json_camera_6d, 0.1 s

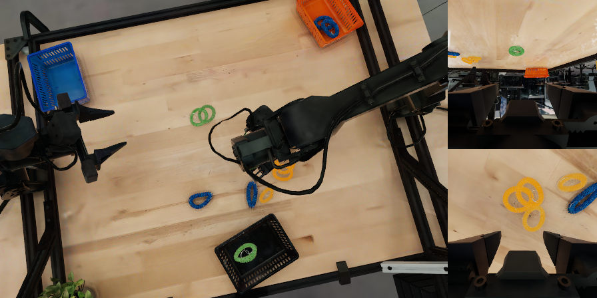R 119 4 667, 1 16 99, -76 64 -9, 61. L -233 -42 611, 81 -29 51, -41 -90 15, 68. Camera 714, -1 -16 -99
{"right": {"position": [0.119, 0.004, 0.667], "rotation": [0.646, 0.752, -0.127, -0.763, 0.640, -0.094], "gripper": 0.061}, "left": {"position": [-0.233, -0.042, 0.611], "rotation": [-0.415, 0.326, 0.849, -0.409, -0.901, 0.145], "gripper": 0.068}}

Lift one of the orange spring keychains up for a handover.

{"right": {"position": [0.116, 0.013, 0.667], "rotation": [0.647, 0.751, -0.128, -0.762, 0.640, -0.095], "gripper": 0.062}, "left": {"position": [-0.233, -0.042, 0.611], "rotation": [-0.415, 0.326, 0.849, -0.410, -0.901, 0.145], "gripper": 0.069}}
